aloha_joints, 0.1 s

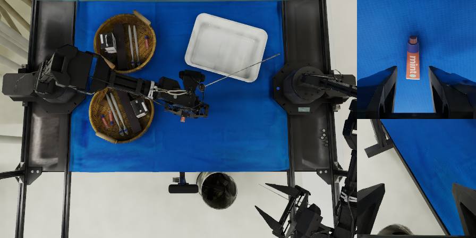R joints 82 25 -11 -52 100 113, -378 -251 204, 41 73 -54, 87 -49 0, 69. L joints -11 35 -11 0 67 -91, -94 -18 33, 0 1 -100, -16 -99 -1, 31. Camera -235 11 958, 12 -1 -99, 0 -100 1
[-0.188, 0.608, -0.200, -0.003, 1.178, -1.597, 0.45, 1.435, 0.431, -0.191, -0.909, 1.741, 1.976, 0.99]

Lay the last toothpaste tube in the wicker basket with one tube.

[-0.187, 0.608, -0.190, -0.004, 1.165, -1.596, 0.46, 1.435, 0.431, -0.191, -0.909, 1.741, 1.976, 1.00]
